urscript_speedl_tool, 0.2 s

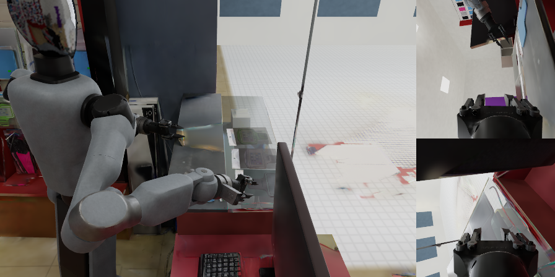R 167 722 953, 63 51 59, -38 86 -33, 40. L -112 665 1284, 88 -8 -47, 11 99 3, 40. Camera 765, 0 48 88, 100 0 0

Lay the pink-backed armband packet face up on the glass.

speedl(in_tool([0.001, -0.003, -0.001, 0.01, 0.00, 0.01]), a=5) # right
rq_move(152) # right
speedl(in_tool([0.000, 0.000, 0.000, 0.00, 0.00, 0.00]), a=5) # left
rq_move(152) # left
